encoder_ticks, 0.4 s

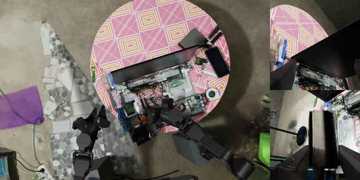R joints 32 67 27 13 -13 56, 278 -86 132, 61 66 -44, 7 -60 -79, 28. L joints -26 67 35 15 7 -55, 338 123 202, 80 -52 -29, -9 -59 80, 64. Camera 227 -12 1511, 11 -3 -99, -31 -95 0
2415,2813,2355,2200,1896,2683,28,1754,2811,2447,2218,2129,1423,64

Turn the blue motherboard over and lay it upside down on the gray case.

2543,2855,2274,2521,1925,2936,0,1635,2796,2273,2477,2169,1171,58
